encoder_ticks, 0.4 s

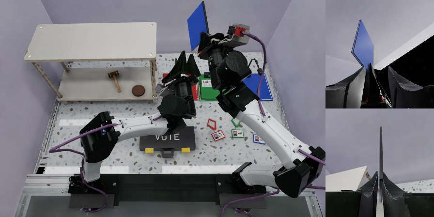R joints 36 72 74 15 29 17, 380 -129 469, 97 9 24, 18 -89 -41, 5. L joints -65 110 81 69 -68 -101, 332 -70 417, 96 12 24, -25 73 64, 40. Camera -176 -5 964, 49 2 -87, 0 -100 -2
2462,2869,2886,2215,2381,2240,5,1304,3300,2965,2836,1276,897,40

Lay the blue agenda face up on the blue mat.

2394,2846,2812,2198,2336,2104,0,1283,3234,2937,2691,1262,986,40
